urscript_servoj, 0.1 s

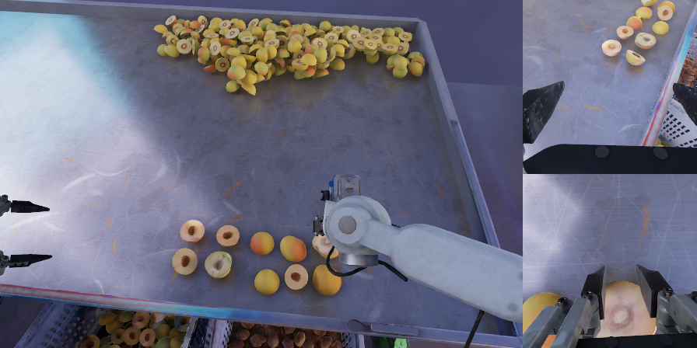R joints -136 -45 94 108 147 -19 57, 552 -155 28, 47 2 -88, 5 -100 0, 31. L joints 115 -15 -98 -97 -48 23 79, 397 367 196, 39 -73 -56, -88 -47 0, 100. Camera 129 -42 772, 60 6 -80, 10 -99 0
servoj([-2.3759, -0.7878, 1.6472, 1.8850, 2.5578, -0.3351, 0.9977]) # right
rq_move(177) # right
servoj([2.0152, -0.2534, -1.7024, -1.7004, -0.8400, 0.4096, 1.3845]) # left
rq_move(3) # left

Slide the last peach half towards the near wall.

servoj([-2.3330, -0.8003, 1.6736, 1.8354, 2.5937, -0.3908, 1.0002]) # right
rq_move(176) # right
rq_move(0) # left
